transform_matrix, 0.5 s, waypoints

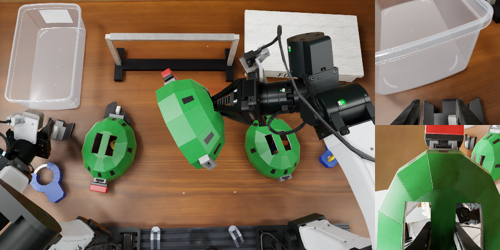R 250 -23 337, 5 92 -39, -8 -38 -92, 18. L 307 412 77, 85 -17 -49, -25 -96 -12, 32. Camera 30 32 894, 31 -1 -95, -2 -100 0
right matrix: 0.996 -0.082 0.047 0.250 -0.075 -0.382 0.921 -0.023 -0.058 -0.920 -0.387 0.337; gripper: 0.018
left matrix: 0.454 -0.253 0.855 0.307 -0.224 -0.961 -0.165 0.412 0.862 -0.117 -0.492 0.077; gripper: 0.032

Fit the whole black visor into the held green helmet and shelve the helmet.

right matrix: 0.995 -0.085 0.046 0.249 -0.075 -0.382 0.921 -0.023 -0.060 -0.920 -0.386 0.336; gripper: 0.000
left matrix: 0.561 -0.232 0.795 0.293 -0.122 -0.973 -0.198 0.405 0.819 0.014 -0.574 0.029; gripper: 0.033
